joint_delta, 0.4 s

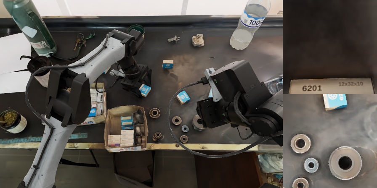R joints 35 66 63 -58 9 15, 242 -168 195, 47 15 -87, 31 -95 0, 59. L joints -27 148 131 -74 25 -87, 407 20 18, -20 -38 -90, 86 -50 2, 67. Camera -3 0 708, 49 3 -87, 2 -100 -3

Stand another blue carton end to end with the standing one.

R500500500500500500501 L500501501500498499495
